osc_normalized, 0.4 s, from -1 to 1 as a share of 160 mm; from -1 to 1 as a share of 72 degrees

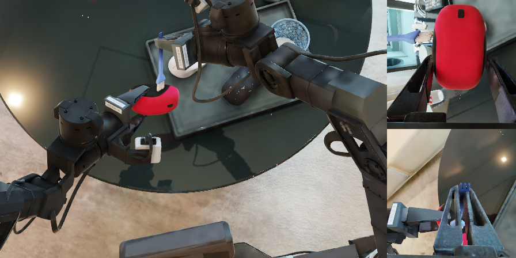R 443 -18 286, 44 75 -50, 49 -66 -56, 6. L 369 40 199, 54 -67 -52, -53 21 -82, 55. Camera 100 -3 1081, 22 -4 -97, -20 -98 0

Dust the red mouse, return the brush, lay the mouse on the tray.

[0.004, 0.000, 0.004, 0.000, 0.000, 0.000, 1.00, 0.001, 0.006, -0.005, 0.000, -0.001, 0.000, 0.72]
